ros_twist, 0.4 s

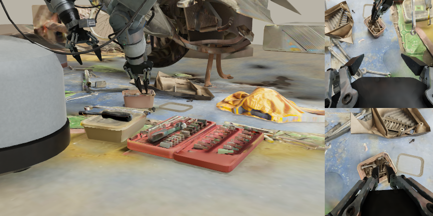R 393 64 56, 39 31 -87, 61 -79 -1, 19. L 281 213 141, 20 -46 -87, -91 -41 0, 100. Camera -250 -919 313, 57 78 -26, 81 -59 0

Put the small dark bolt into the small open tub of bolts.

right_twist: {linear: {x: 0.039, y: -0.018, z: 0.069}, angular: {x: 0.02, y: 0.00, z: -0.20}}
right_gripper: {position: 0.020}
left_twist: {linear: {x: 0.000, y: 0.000, z: 0.000}, angular: {x: 0.00, y: 0.00, z: 0.00}}
left_gripper: {position: 0.101}
